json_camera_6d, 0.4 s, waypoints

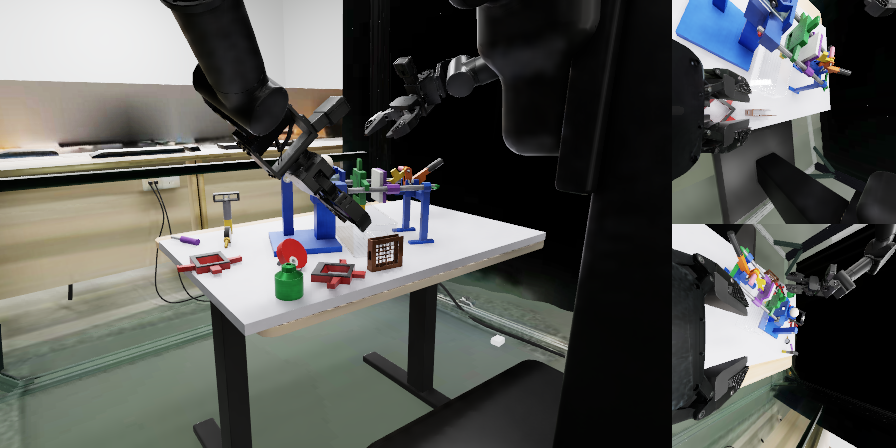R 107 -237 1184, -68 64 -36, -61 -22 76, 76. L 38 -5 814, 61 61 50, 46 25 -85, 33. Camera 313, 0 -96 -26
{"right": {"position": [0.107, -0.237, 1.184], "rotation": [-0.410, -0.737, -0.537, -0.610, -0.217, 0.762], "gripper": 0.076}, "left": {"position": [0.038, -0.005, 0.814], "rotation": [0.643, -0.755, 0.128, 0.459, 0.245, -0.854], "gripper": 0.033}}

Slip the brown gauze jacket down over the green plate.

{"right": {"position": [0.107, -0.237, 1.184], "rotation": [-0.410, -0.737, -0.538, -0.611, -0.215, 0.762], "gripper": 0.076}, "left": {"position": [0.037, 0.004, 0.808], "rotation": [0.627, -0.768, 0.132, 0.468, 0.236, -0.852], "gripper": 0.034}}
